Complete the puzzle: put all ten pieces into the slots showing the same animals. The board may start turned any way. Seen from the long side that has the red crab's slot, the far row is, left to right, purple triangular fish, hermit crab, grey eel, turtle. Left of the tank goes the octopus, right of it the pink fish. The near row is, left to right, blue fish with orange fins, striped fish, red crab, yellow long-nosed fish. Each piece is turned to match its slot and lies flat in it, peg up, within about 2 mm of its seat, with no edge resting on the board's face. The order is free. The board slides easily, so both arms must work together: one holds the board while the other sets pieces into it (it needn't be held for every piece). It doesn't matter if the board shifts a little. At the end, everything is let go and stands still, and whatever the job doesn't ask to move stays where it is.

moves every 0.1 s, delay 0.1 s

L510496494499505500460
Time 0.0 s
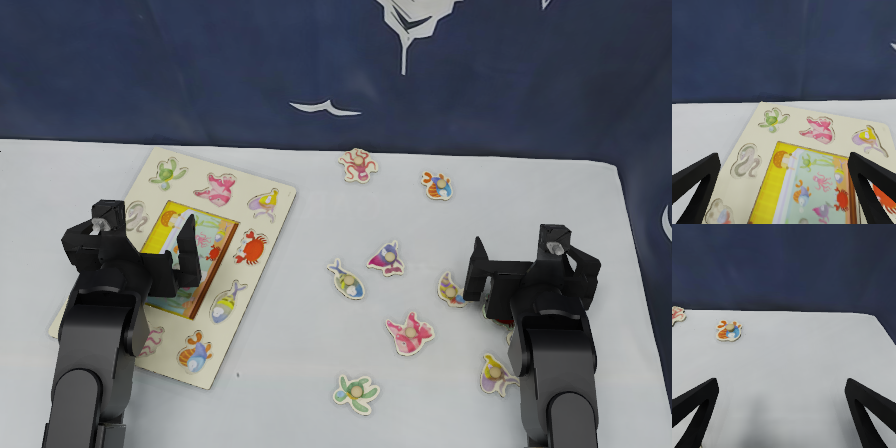C561 R555672341503538592600500497099e562666220 L441666346505533594600500495099e425666226

L520492489497510500460
L524491484496514501460
L529493482496517501471
L531497481496518502486
L532499480496518503500
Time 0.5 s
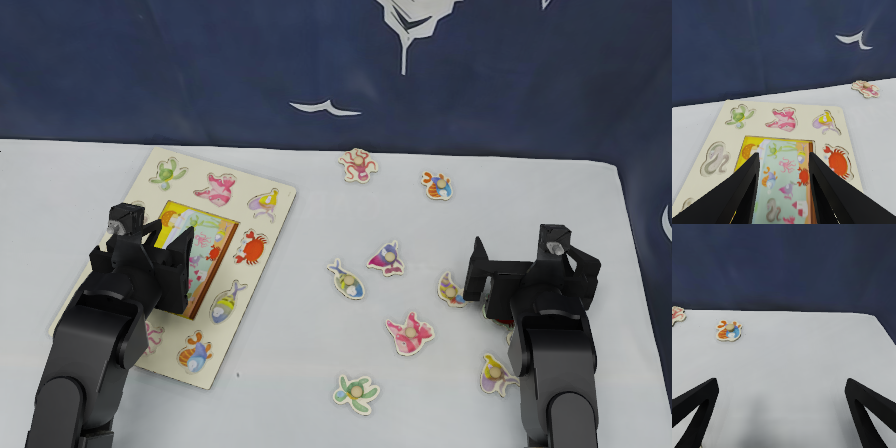C561 R555672341503538592600500497099e562666220 L451664340524539589596499474036e420665225

L534501480495518503500
L534501480495517502500
L521499487498510501500
L521499488498511502500
L529501484496515503500
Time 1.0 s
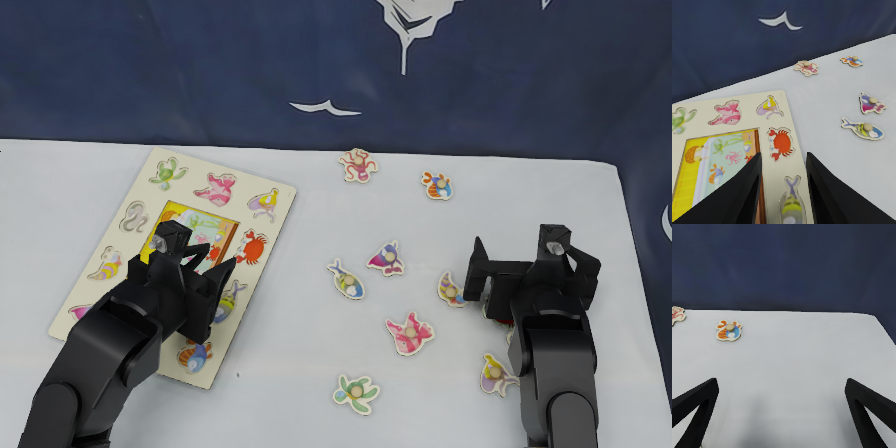C561 R555672341503538592600500497099e562666220 L465665331545546576586500450034e414663226

L523499489498511502500
L523495492499511501500
L530497487498515503500
L523498491499511503500
L523498490499512502500
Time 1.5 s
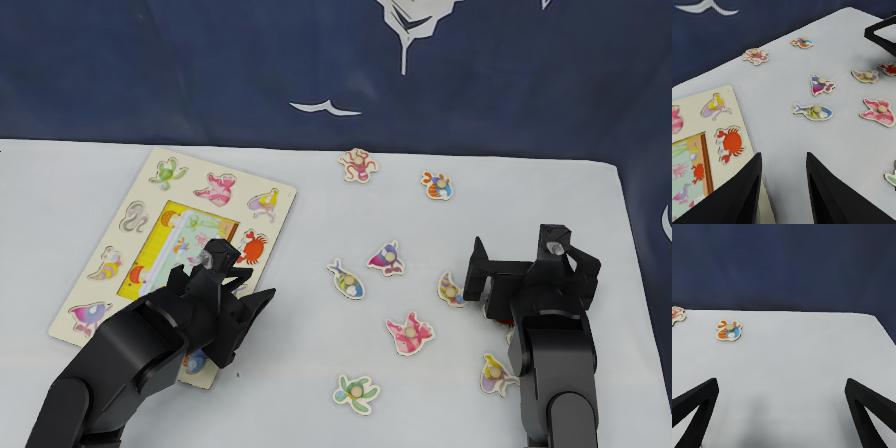C561 R555672341503538592600500497099e562666220 L477666324558553562573499432034e411663230

L529500486498515503500
L522500492499511503500
L523501491498511502500
L528505487497515504500
L522504492498511503500
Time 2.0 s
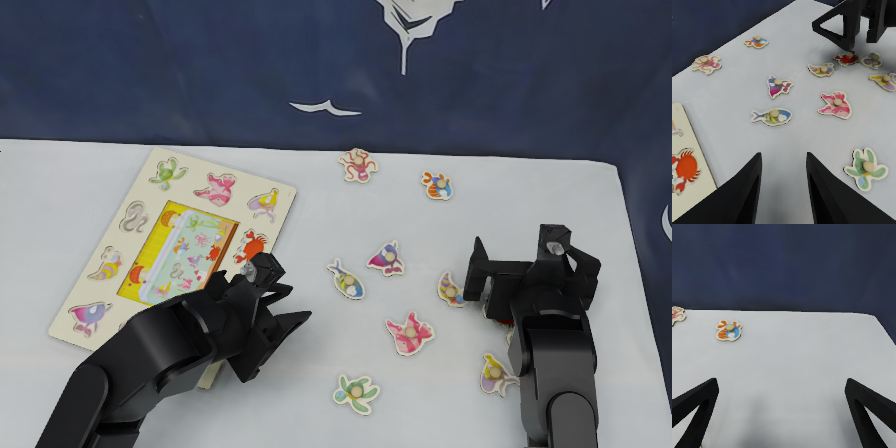C561 R555672341503538592600500497099e562666220 L491666316569558544554500416034e411662237

L522505494498511503500
L529508488497515504500
L523505493498511503500
L523506497499507502500
L525510496499507502500
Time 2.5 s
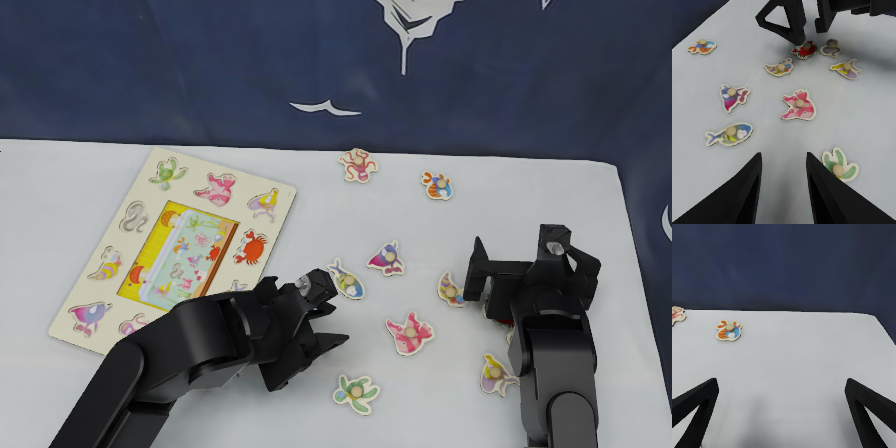C561 R555672341503538592600500497099e562666220 L500668312572562530538500408034e413662245

L528511496498507502500
L519508499499504502500
L514509503
L512509504
L512509504
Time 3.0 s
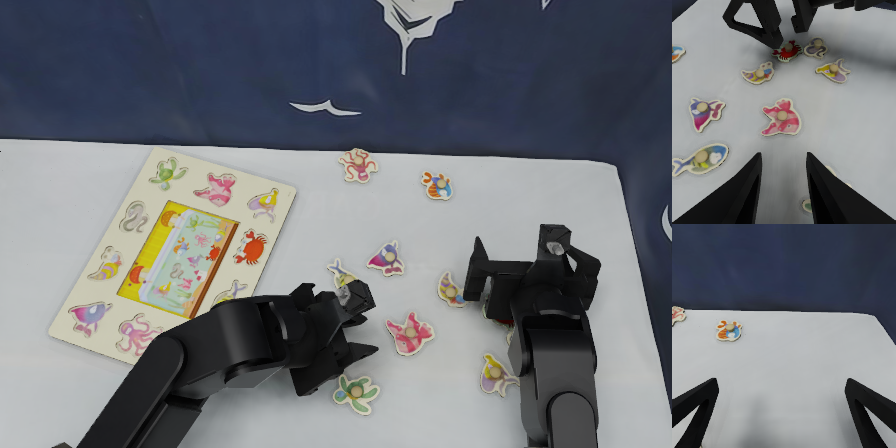C561 R555672341503538592600500497099e562666220 L508672311573564525533500405034e417663249

L511507504
L509505503
L508504503
L508504504
L509505503
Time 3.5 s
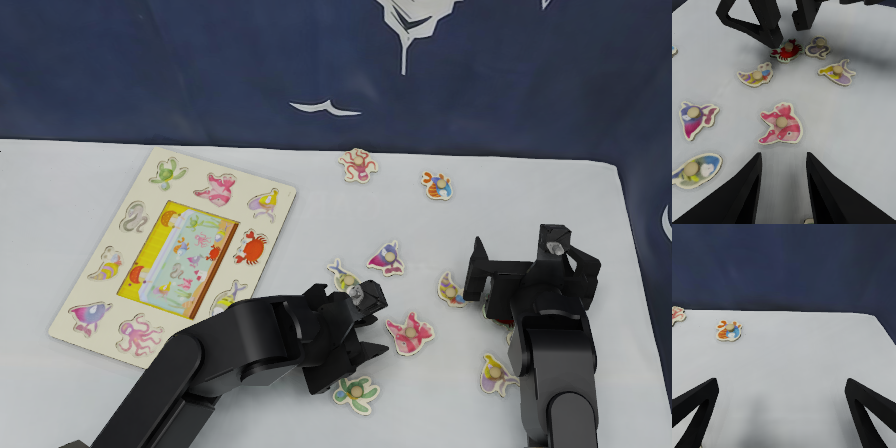C561 R555672341503538592600500497099e562666220 L511675312573564525533499405034e420664250

L510505503
L507503502
L505502502
L504501502
L503501502
